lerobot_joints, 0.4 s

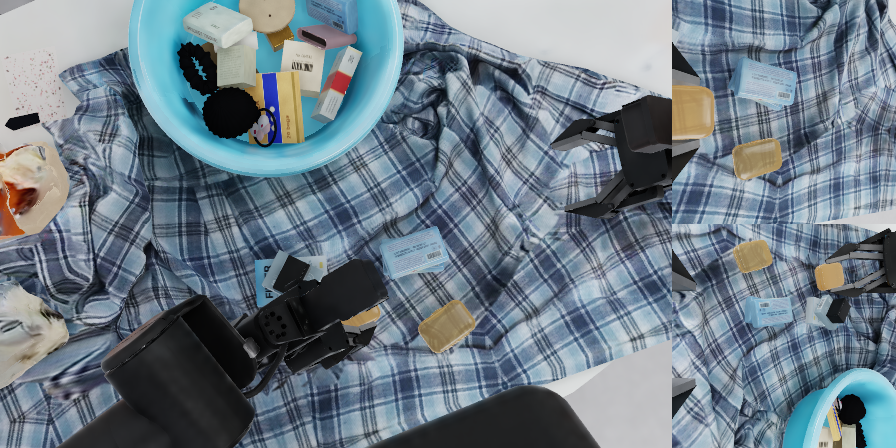R joints -11 -91 50 -111 -38 -8 38, 299 -289 143, 13 69 -71, 98 -18 0, 65. L joints -24 41 -62 -136 20 69 -21, 243 -15 93, 6 -57 -82, -99 -13 2, 41. Camera 153 36 1093, 19 -7 -98, -33 -94 0
{"right_j1.pos": -11.0, "right_j2.pos": -91.2, "right_j3.pos": 49.9, "right_j4.pos": -111.1, "right_j5.pos": -38.5, "right_j6.pos": -7.9, "right_j7.pos": 37.5, "right_grip.pos": 61, "left_j1.pos": -24.2, "left_j2.pos": 40.9, "left_j3.pos": -62.2, "left_j4.pos": -136.0, "left_j5.pos": 20.5, "left_j6.pos": 68.8, "left_j7.pos": -20.7, "left_grip.pos": 39}

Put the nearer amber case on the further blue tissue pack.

{"right_j1.pos": -11.0, "right_j2.pos": -91.2, "right_j3.pos": 49.9, "right_j4.pos": -111.1, "right_j5.pos": -38.5, "right_j6.pos": -7.9, "right_j7.pos": 37.5, "right_grip.pos": 61, "left_j1.pos": -38.4, "left_j2.pos": 26.2, "left_j3.pos": -69.2, "left_j4.pos": -123.1, "left_j5.pos": 19.5, "left_j6.pos": 70.3, "left_j7.pos": -27.7, "left_grip.pos": 0}
